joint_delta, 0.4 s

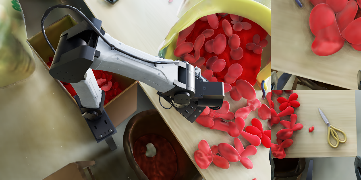R joints -12 76 98 -84 -6 -11, 273 -270 313, 47 1 -88, 1 -100 0, 98. L joints -37 89 62 -53 -16 -51, 270 82 98, 30 11 -95, 27 -96 -3, 98. Camera 6 -60 753, 22 36 -91, 86 -51 0

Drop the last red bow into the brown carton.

R500500500500500500501 L481517520512480475501
